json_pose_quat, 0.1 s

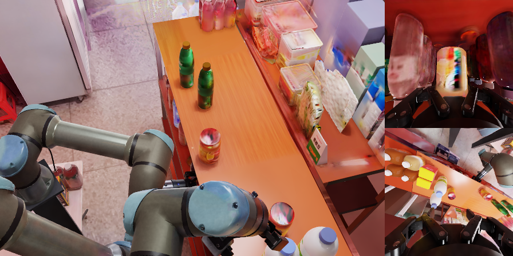R 381 -365 805, 49 2 -87, 0 100 2, 88. L 578 1 166, 88 -41 -22, 42 91 0, 75. Camera 79 -512 1539, 37 47 -80, 79 -62 0
{"right": {"position": [0.381, -0.365, 0.805], "rotation": [0.252, 0.000, 0.968, 0.008], "gripper": 0.088}, "left": {"position": [0.578, 0.001, 0.166], "rotation": [0.610, 0.169, 0.763, -0.135], "gripper": 0.075}}

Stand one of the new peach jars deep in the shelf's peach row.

{"left": {"position": [0.587, -0.003, 0.160], "gripper": 0.035}}
